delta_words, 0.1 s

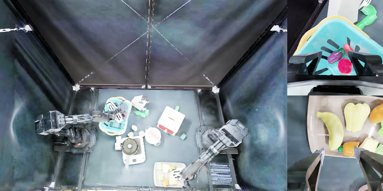R 248 1157 8, -1 100 0, -99 -1 -12, 49. L -147 1129 430, 31 79 53, 53 32 -78, 62. Camera 1233, 2 90 44, 100 -2 0

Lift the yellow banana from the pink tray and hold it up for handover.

R right 3 down 32 away 1 tipaway 1 tipright 1 close 3 L right 0
